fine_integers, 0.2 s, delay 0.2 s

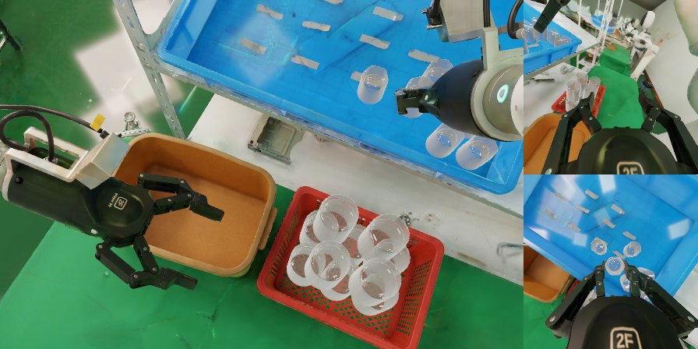R 634 -90 371, 53 18 -83, 48 -87 12, 40. L 338 93 353, 2 -97 -24, -93 -10 34, 95. Camera 248 -7 886, 36 13 -92, 35 -94 0
63384,-9023,37120,-28611,-7931,-9115,3976,33833,9258,35290,15739,-10662,8583,9460

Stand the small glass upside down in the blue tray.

64322,-9460,32666,-28649,-7901,-9082,0,33830,9242,35300,15739,-10662,8583,9518
